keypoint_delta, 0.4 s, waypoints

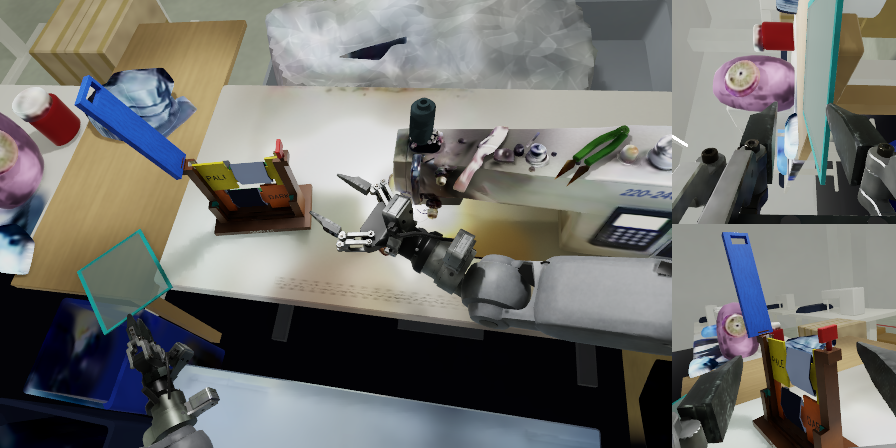R -117 622 369, -82 -11 56, 56 1 83, 78. L -561 844 238, -52 1 86, 1 100 0, 33. Camera 870, -15 88 45, 99 16 0

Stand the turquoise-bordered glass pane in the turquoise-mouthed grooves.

R500500500500501500500500500 L495523505500494499500503499
